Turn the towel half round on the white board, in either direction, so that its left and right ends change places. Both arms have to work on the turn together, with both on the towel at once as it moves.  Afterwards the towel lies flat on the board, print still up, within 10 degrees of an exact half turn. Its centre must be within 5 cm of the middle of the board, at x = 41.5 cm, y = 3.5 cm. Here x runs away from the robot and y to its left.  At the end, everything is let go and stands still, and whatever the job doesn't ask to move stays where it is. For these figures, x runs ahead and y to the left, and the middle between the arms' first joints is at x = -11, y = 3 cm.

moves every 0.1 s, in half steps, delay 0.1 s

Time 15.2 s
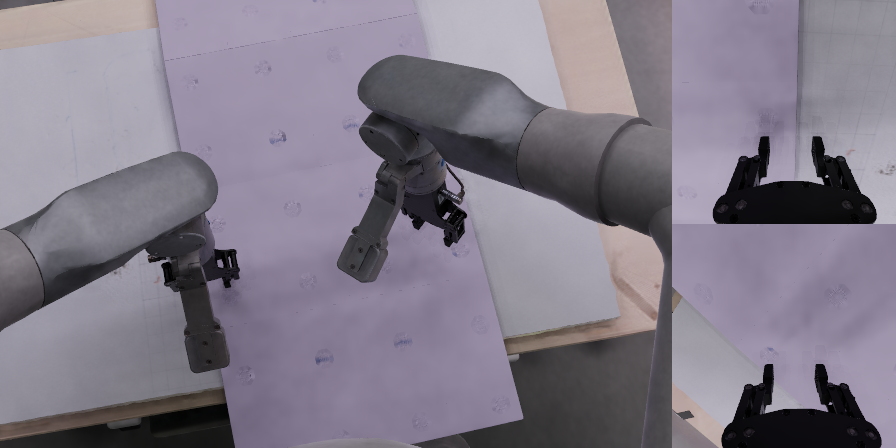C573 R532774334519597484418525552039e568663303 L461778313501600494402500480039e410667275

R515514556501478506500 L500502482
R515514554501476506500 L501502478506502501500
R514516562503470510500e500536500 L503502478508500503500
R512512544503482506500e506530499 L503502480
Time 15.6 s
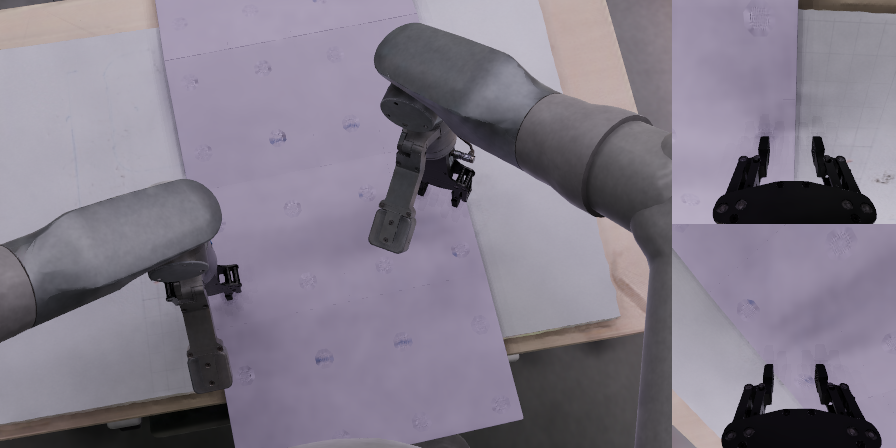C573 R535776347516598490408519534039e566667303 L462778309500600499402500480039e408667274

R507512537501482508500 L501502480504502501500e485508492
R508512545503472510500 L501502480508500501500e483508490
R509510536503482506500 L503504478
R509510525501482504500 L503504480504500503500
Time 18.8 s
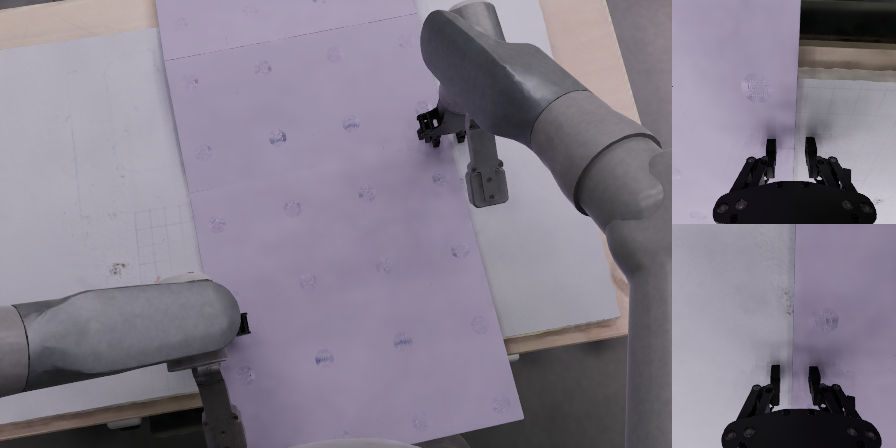C573 R537783365499600500402499479009e565678302 L463782301497599514402500479009e404671271

R504508499500500498491 L498508498498500500492e497514496
R504508499500500498491 L496508497498500502492e497514496
R504508499500500498491 L496508497500500502492
R504506499 L496506497
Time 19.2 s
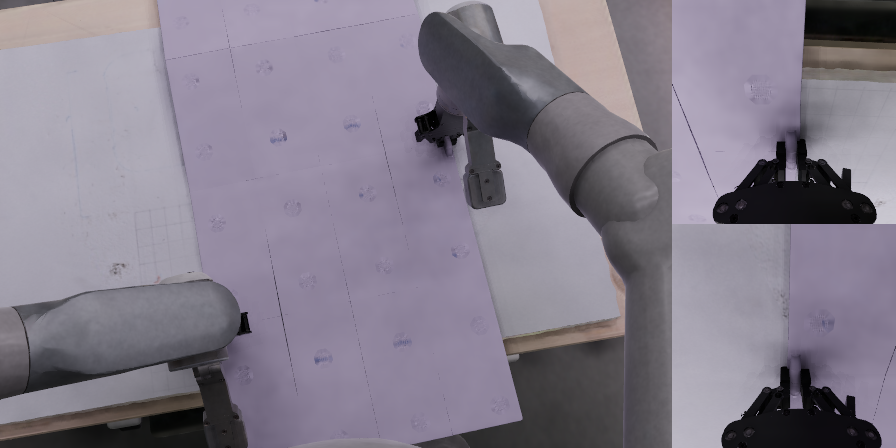C573 R537784365500600500402500479009e565679302 L463783300497599514402500480009e403673271

R504506499 L496504497
R504504499 L496502497
R504504499 L496502497
R504504499 L498502498
R504504499 L498502498
R504504501
R502502500
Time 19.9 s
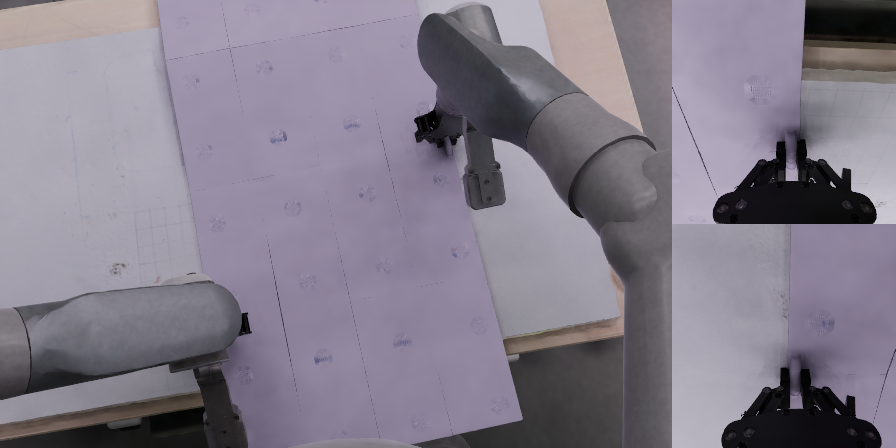C573 R537784365500600500402500479009e564679302 L463784300497599514402500480009e403673271

hold
hold
hold
R504498488500508500491 L483498506498506502492
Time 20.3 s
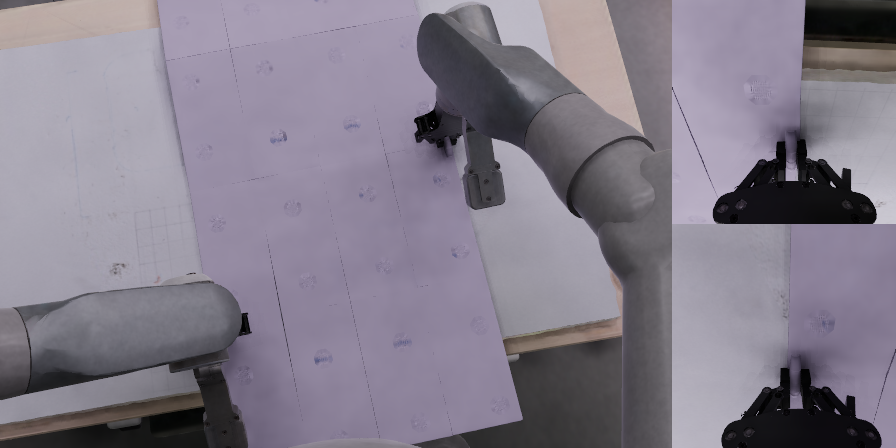C573 R537784365500600500402500479009e566678302 L463784300497599514402500480009e403672270

R503496476500514500491 L466496514497514506492
R500490458498520500491 L446490527499522510492
R497486447498526500491 L435484536501526510492
R497486461500520502491 L451484532501518508492
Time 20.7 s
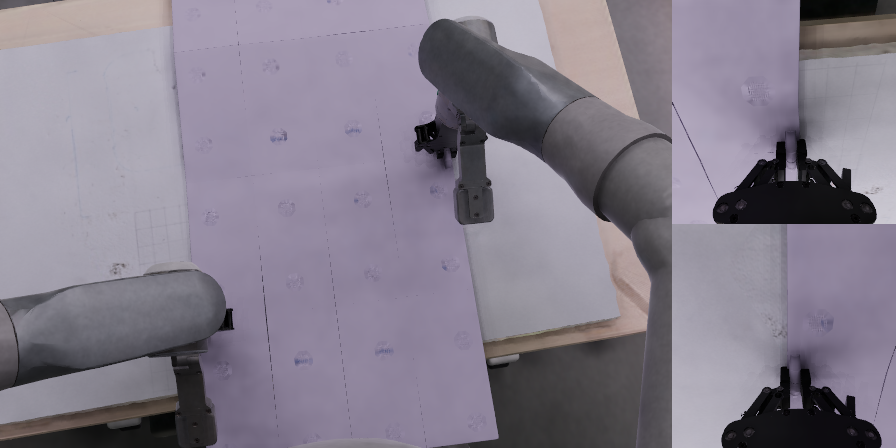C573 R537784357501600500400501495009e572675301 L455782304494599513400494496009e402670269

R496488467500520502491 L454488538503518508492
R493492461500528500491 L449494548503526508492e485500488
R492492469500520500491 L458494539501518506492e484508486
R490492468502520500491 L463498537501518506492
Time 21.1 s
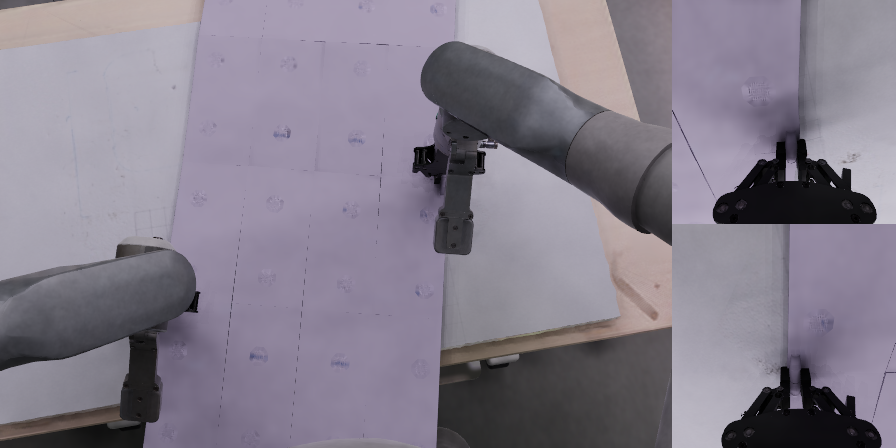C573 R536783350500600500401500510009e579672300 L445781311490598515401488511009e400667268

R487494460502528500491 L455498548503526508492
R488494470500520502491 L463496537501518506492
R486492472500520502491 L466494542503520506492
R483494461500528500491 L460494557505528509492e496510497
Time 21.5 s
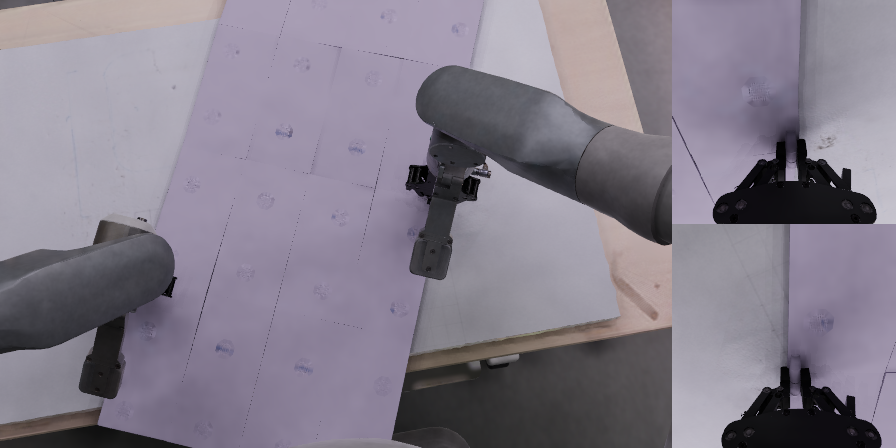C573 R533783342500600500404501527009e582671299 L438781319488598518406483528009e399667267

R486494470502520500491 L468494542503518508492e495514495
R482494469502520500491 L472500541503518506492
R477494461500528500491 L466498558505528507492
R482496471500520502491 L472496543503518506492
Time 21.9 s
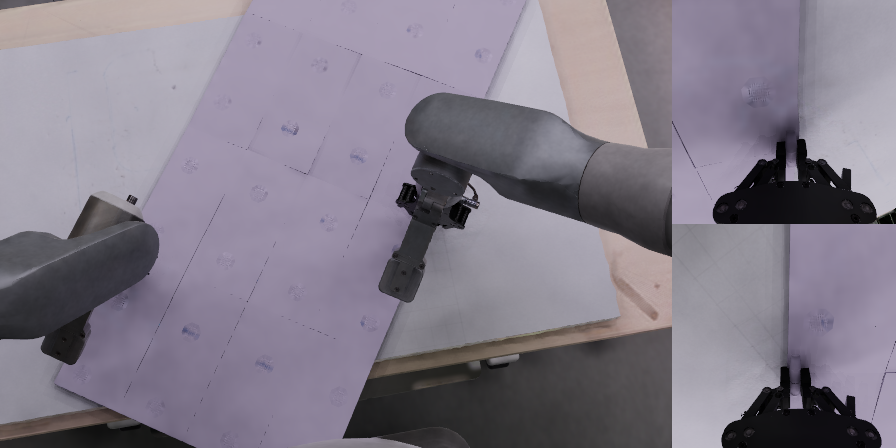C573 R529782334501600500411500545009e584671299 L431781329486596523414477545009e400668268

R480498471500520500491e506512497 L476494545503518506492
R471498462500528500491 L473494563507528509492
R476498469500520502491 L475494547505518509492e504510503
R476498470500520502491 L481494548505518507492e505512505
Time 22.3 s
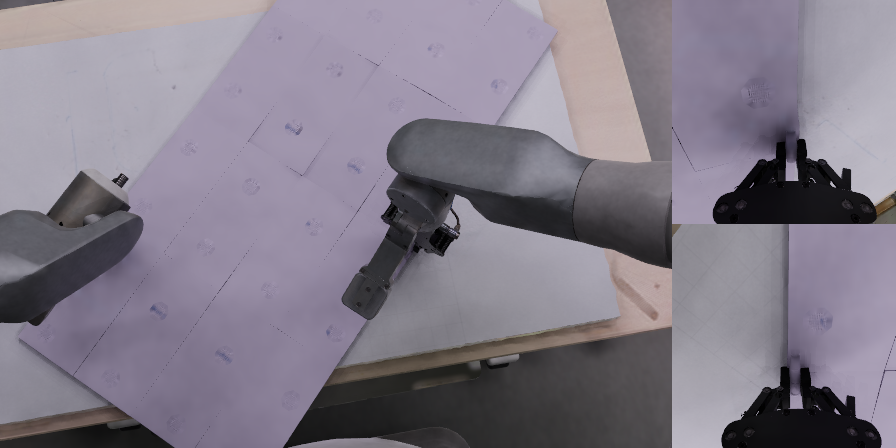C573 R524782328501600501418500558009e584673299 L427780338485595528423470557009e402668270

R465500461498530500491 L480498562507526507492
R471500472500520500491 L482496546505518507492
R470498472500518502491 L485494548505520507492
R460498464500528502491 L487492569509528507492e515510510
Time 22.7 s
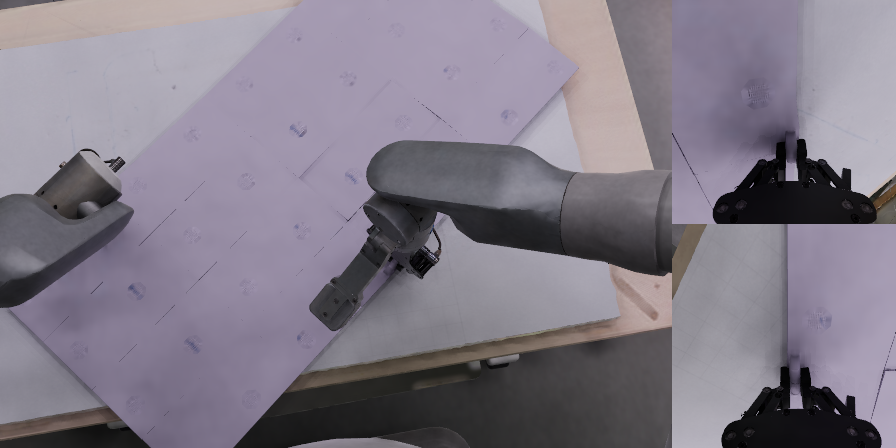C573 R519782322501600501430500571009e582675299 L425781348487593534435466568009e405670272

R469500476500520502491 L487490549507518505492e504516503
R467502473498520500491 L492496545508518503492
R454500466498530500491 L495494566509528505492
R465498475500518502491 L492494547505516507492
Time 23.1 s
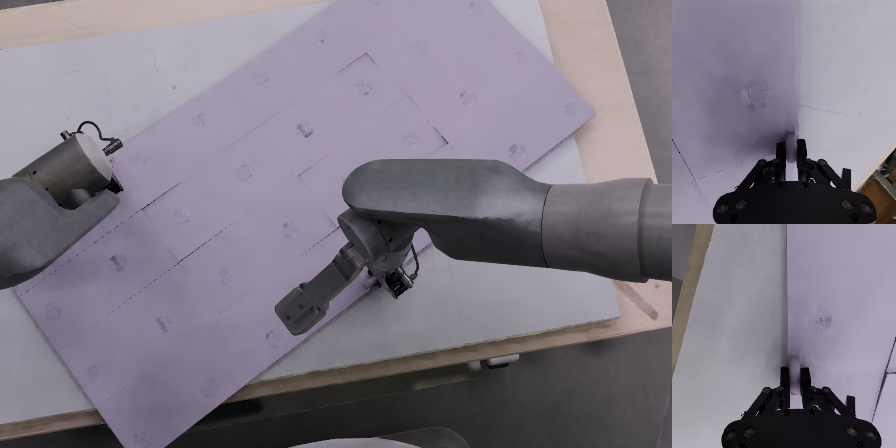C573 R511782316501600501445500584009e579679299 L424780360491590542450460577009e408672274

R463500477500518502491 L498494546507518505492e513520506
R451500471498528500491 L505494565511530506492e517530506
R463502477498518502491 L498498542506516503492
R468504482498516502491 L503498539506514503492
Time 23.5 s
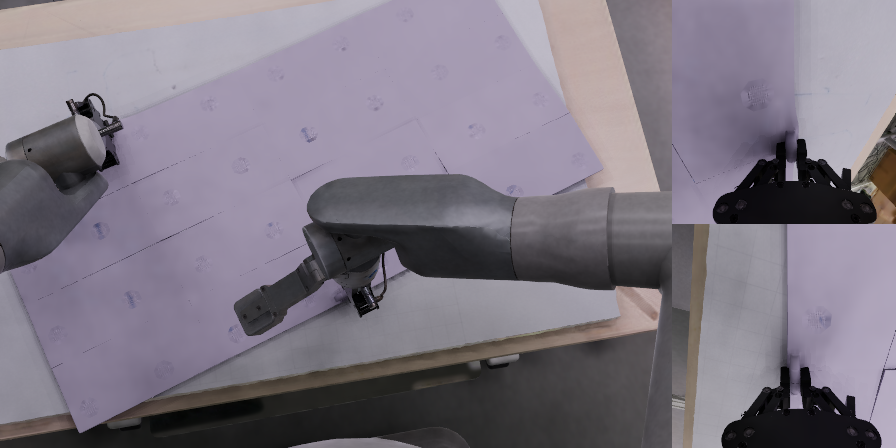C573 R503782312501600501459500591009e573684300 L425780370495588547465454582009e413676276

R464504481498522500491 L510494548510520501492
R460502481500520502491 L506496545508518503492
R476502487500512502491 L500498526504510503492
R479502489498510502491 L505496523504508503492
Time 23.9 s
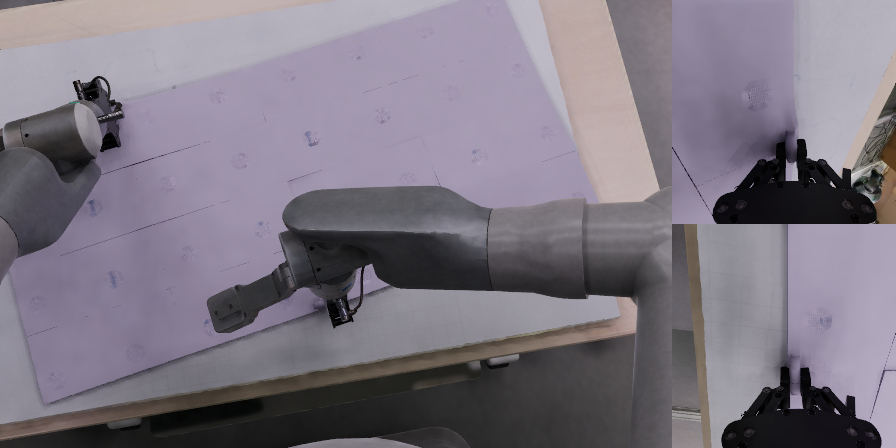C573 R498783310501600501471499596009e569688299 L426780377500586551475450583009e417679278

R477500489498512500491 L505496525504510501492
R479500489498510500491 L505496525504510501492
R481500491498508502491 L502496518504508503492
R483500492498508502491 L504496517504506501492
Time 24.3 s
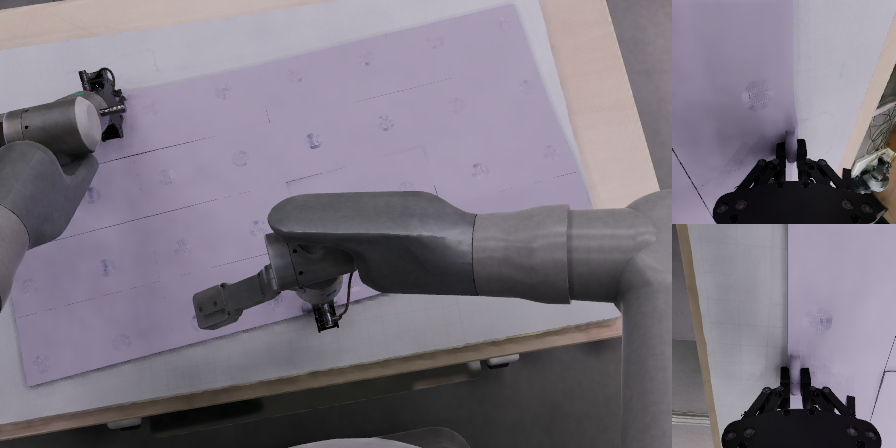C573 R495783309501600501477499597009e567690299 L428780380503585553481448584009e420681278

R483500492498508502491e486500502 L504496519504506501492
R485500492498508502491e486498502 L504496517504506501492
R488498496500506500491 L504494517504506501492
R490498497 L500494512
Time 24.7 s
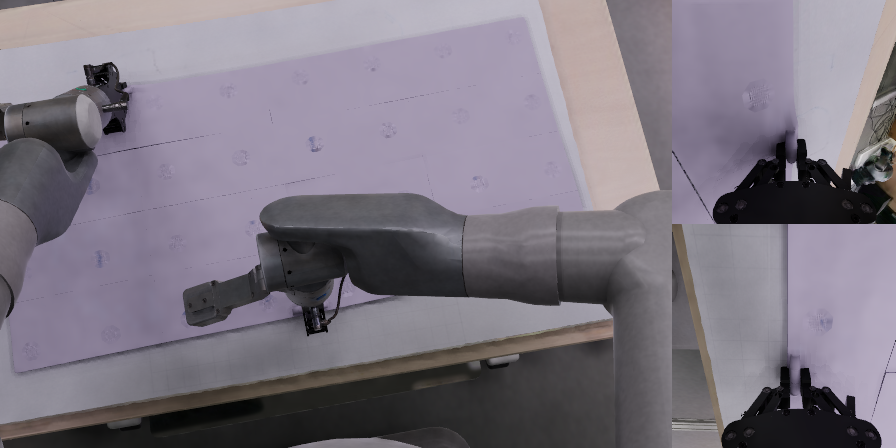C573 R492783308500600501482499598009e565691299 L429780383506583555485446583009e422683279

R495500495 L497496506
R497500496 L497494504
R497498496 L497494504
R497498496 L497494504
R497498496 L497494504
R499500496 L497494504
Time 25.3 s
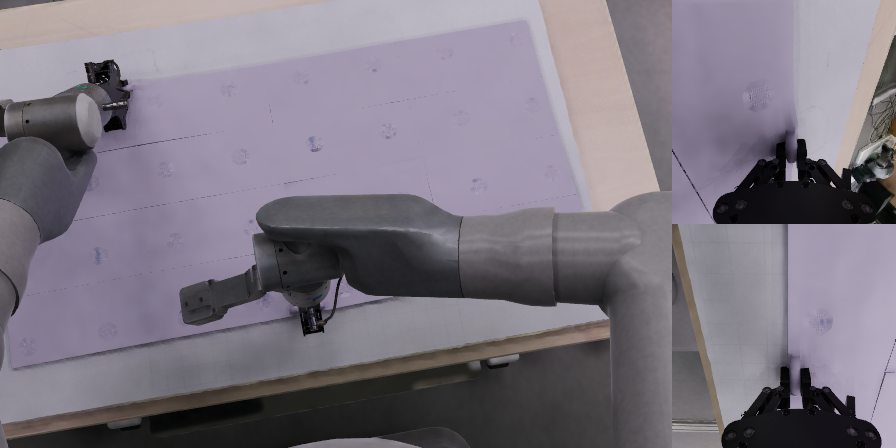C573 R492783308500600500482500598009e565691299 L429781383505583555486446583009e422684279

L497494504
L497496504
L497496504
L498498502
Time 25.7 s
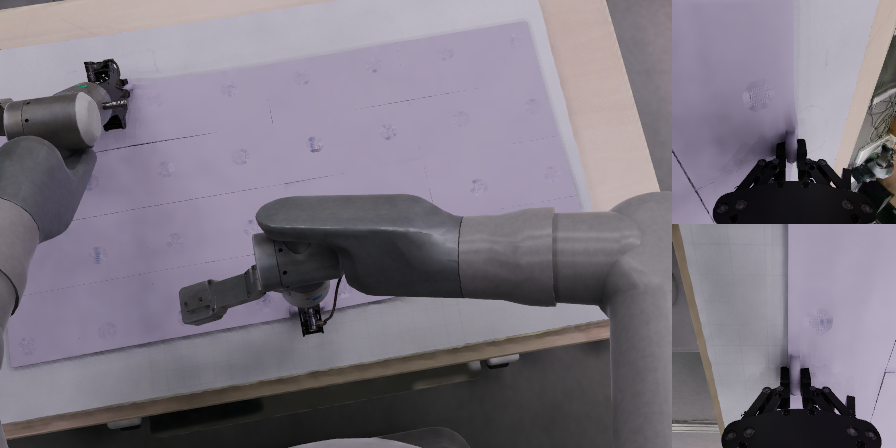C573 R492783308500600500483500598009e565692299 L429780383506583555486446583009e422684279

hold
hold
R500496498500500500531 L498496502500500500531
R500494498500500500531 L498492502500500500531
R502478502500500500524 L500478498500500500524
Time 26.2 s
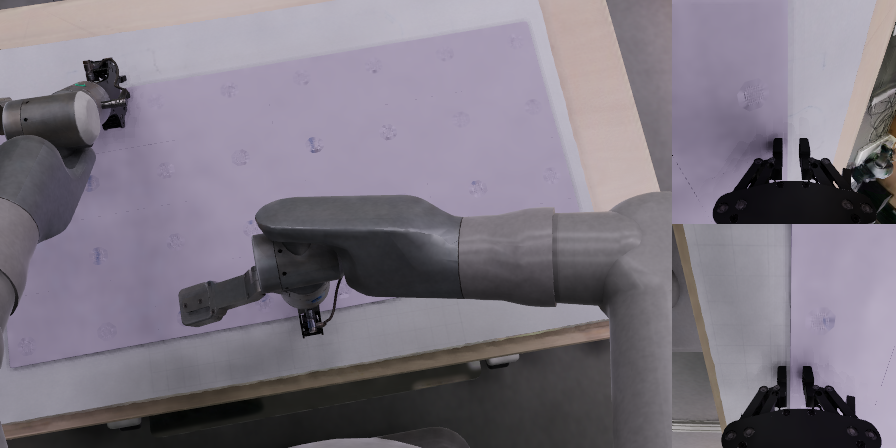C573 R492783307500600499482501598033e565690299 L428779384505583556485445583032e421681279

R503464508502500500507 L507468491498500500507
R523434521 L503440474
R543414522 L498420455
R562414533506500499500 L490418436
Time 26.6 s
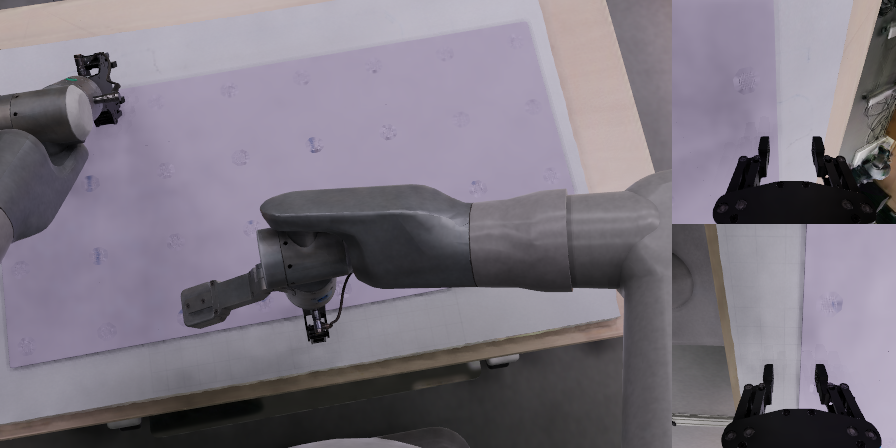C573 R498770306501600498482502598039e570679301 L427766377504583555485446583039e411670275

R572424532506500499500 L490428422
R545456522 L497462449
R512484516e512472498 L504488484
R499498508e498484502 L509504495
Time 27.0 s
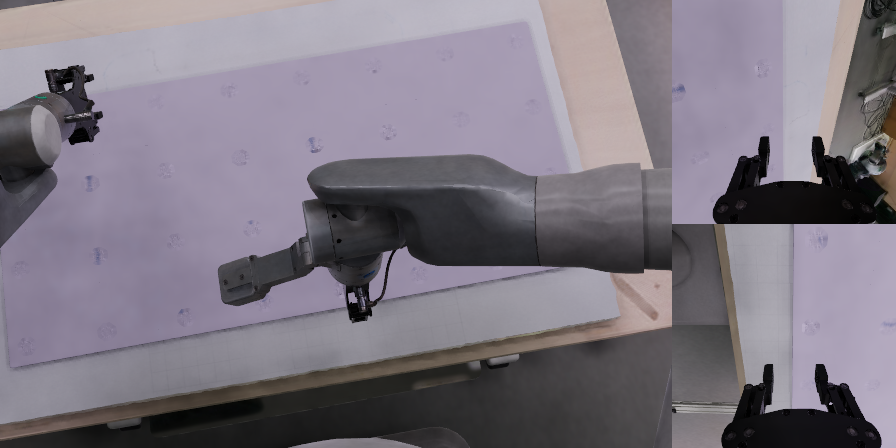C573 R505763308501600498483502599039e577670301 L425758370504583556485446582039e403660270

R498496512 L509506493
R497496510 L509506493
R497496508 L507506495
R497496506 L504504497
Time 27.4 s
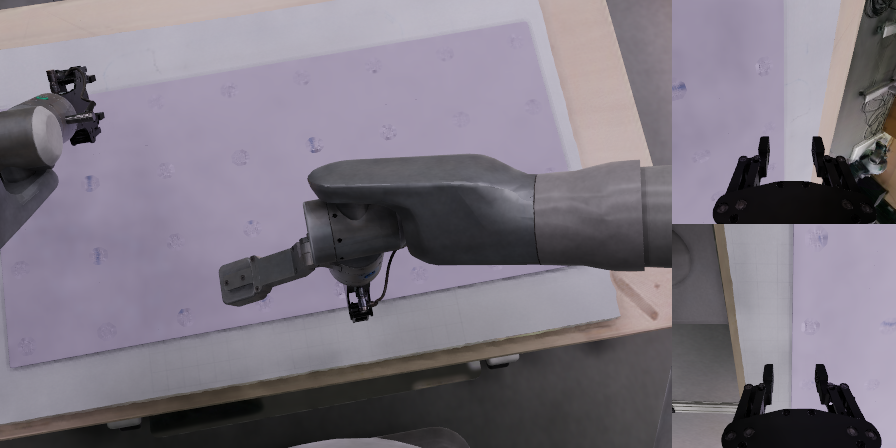C573 R505762309501600499483501598039e577669301 L425759370504583555485446583039e403660270

R497498506 L504504497
L504504497
L504502499
hold
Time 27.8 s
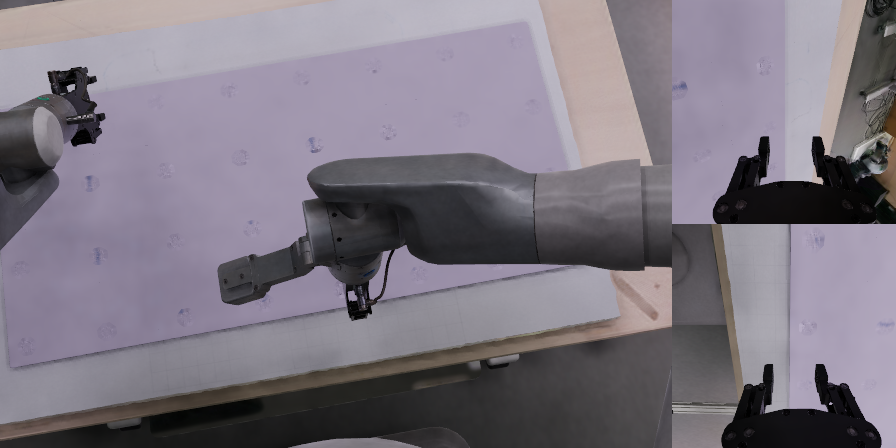C573 R505762310501600500482500598039e577668301 L426759369505583555485446583039e403660270

hold
hold
hold
hold
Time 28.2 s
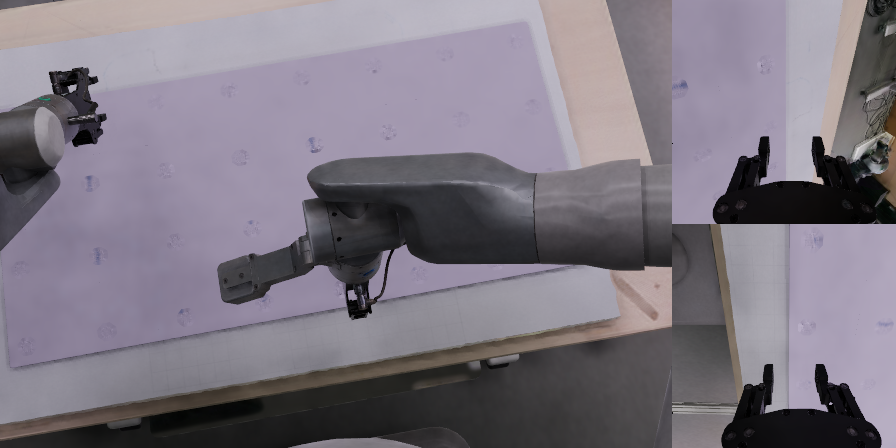C573 R505762310501600500482500598039e577668301 L426759369505583555485446583039e403660270

hold
hold
hold
hold
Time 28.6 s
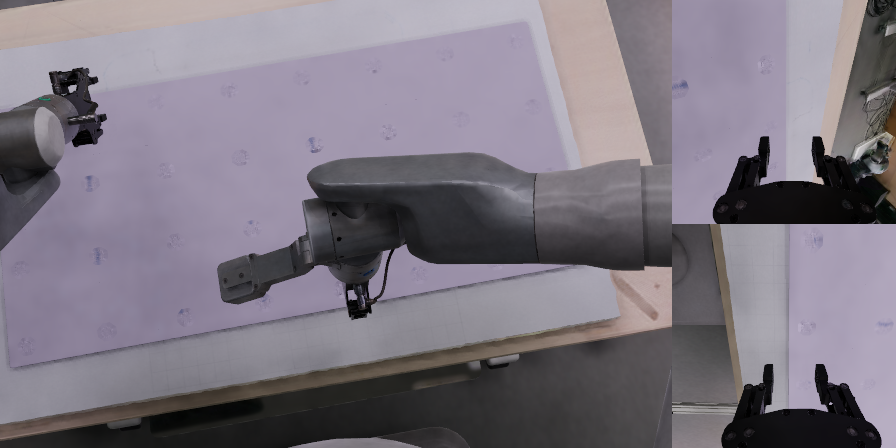C573 R505762310501600500482500598039e577668301 L426759369505583555485446583039e403660270

hold
hold
hold
hold
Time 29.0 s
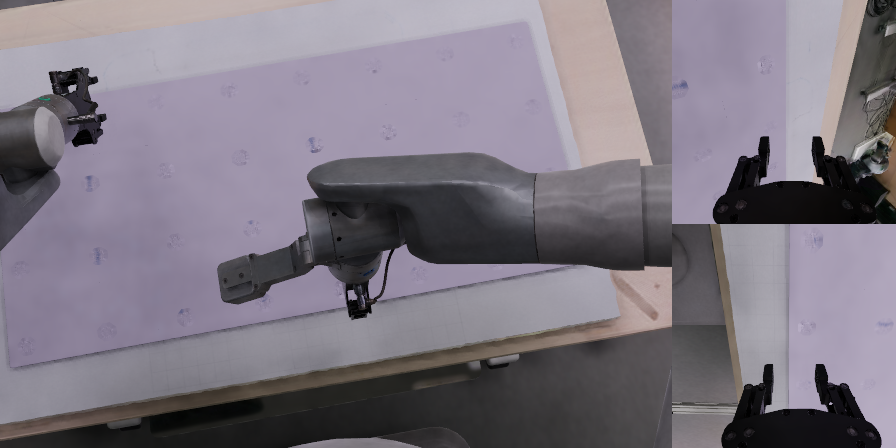C573 R505762310501600500482500598039e577668301 L426759369505583555485446583039e403660270

done
